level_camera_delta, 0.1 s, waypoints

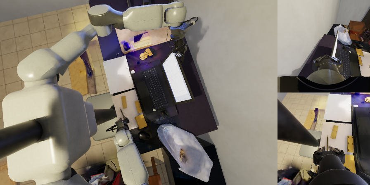R -131 950 -74, -17 94 30, 90 2 44, 23. L 278 716 289, 39 75 -54, -81 0 -59, 0. Camera 989, 0 99 13, 100 0 0

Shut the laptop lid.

R554465464503473500525 L429496473500502500500
